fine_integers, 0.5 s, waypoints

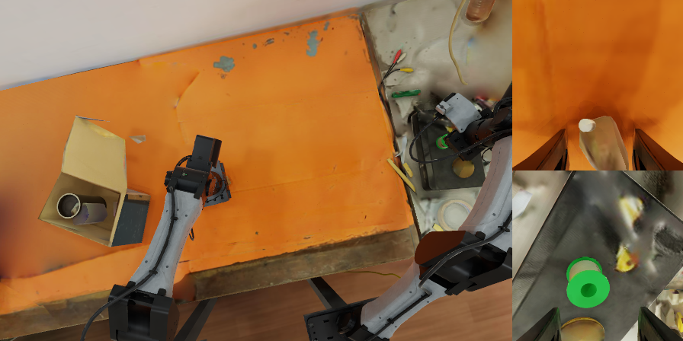R 378 -577 110, 15 -15 -98, 44 -88 20, 50. L 414 2 16, 5 -17 -98, 100 1 5, 43. Camera 307 -84 890, 13 -1 -99, -23 -97 -2
37764,-57743,10953,28774,6936,1605,4984,41356,154,1595,21072,21143,-1318,4269

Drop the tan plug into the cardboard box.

37774,-57727,10954,28780,6938,1618,5034,41349,201,1508,21043,21105,-1319,2946
